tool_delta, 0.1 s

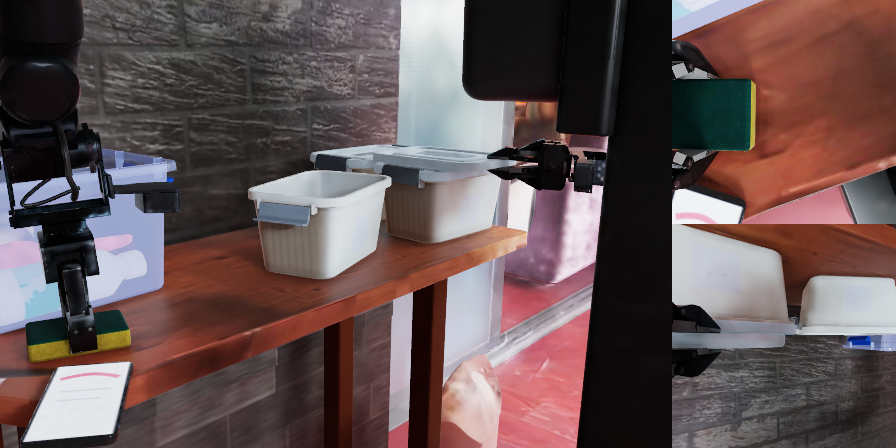R 288 173 1201, -96 -1 28, 0 -100 -1, 14. L -292 304 719, 5 100 3, 44 1 -90, 66. Camera 317, 0 23 97, 100 -1 0

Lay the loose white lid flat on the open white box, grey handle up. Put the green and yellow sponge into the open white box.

R500500500500500500486 L500500500500500500484
